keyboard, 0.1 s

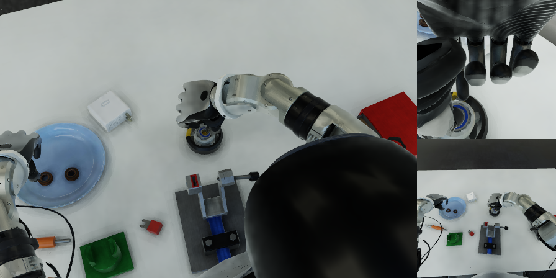R -11 667 413, 12 99 1, 93 -11 -34, 13, tips -4 -76 133, -5 -103 131, 5 -76 88, 19 -80 85, 30 -85 75. L -296 654 328, 0 100 -1, -18 1 98, 30, tips -3 75 135, -4 119 134, 7 79 84, 22 81 85, 36 82 77. Camera 714, 0 86 50, 100 0 0

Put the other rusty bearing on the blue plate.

R> x2 L> z4
